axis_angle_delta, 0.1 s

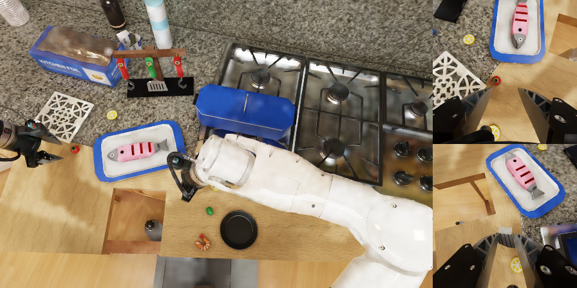R 382 40 85, 11 39 -91, 96 -27 0, 29. L 458 455 76, 11 -33 -94, -93 -36 2, 50. Camera 174 -56 849, 40 2 -92, 5 -100 0

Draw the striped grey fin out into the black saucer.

right position: -1.4 -2.9 -0.3; rotation: 0.00 -0.08 1.00 6.1; gripper: 0.8
left position: -0.4 3.1 0.1; rotation: 0.91 0.39 0.16 6.4; gripper: 5.0
